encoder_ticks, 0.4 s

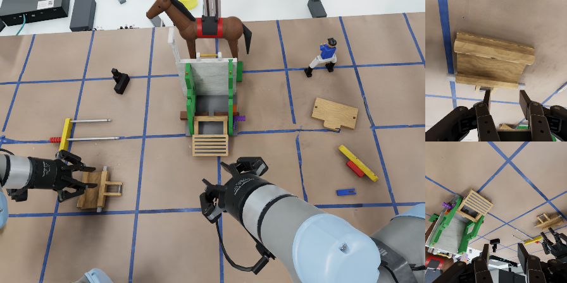R joints 120 -108 136 -160 -85 168, 332 -4 269, 53 41 -75, -67 74 -7, 43. L joints -51 -90 -139 -55 60 299, 401 357 61, 15 -51 -85, 97 25 3, 43. Camera 175 -20 791, 40 4 -91, -2 -100 -5
3414,822,3595,226,1079,3965,43,1468,1022,468,1428,2736,5448,43

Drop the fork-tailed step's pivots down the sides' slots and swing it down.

3414,822,3595,226,1079,3965,44,1440,1027,483,1387,2765,5495,44
